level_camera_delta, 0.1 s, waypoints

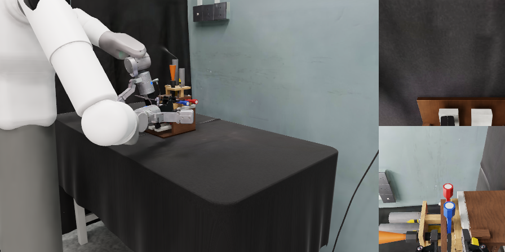R -51 227 1126, 49 0 87, 1 100 0, 29. L -126 319 1190, 25 97 4, -61 12 78, 0. Camera 360, 0 26 97, 100 1 0

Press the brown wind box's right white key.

R482502469500499500499 L495454500500500499500
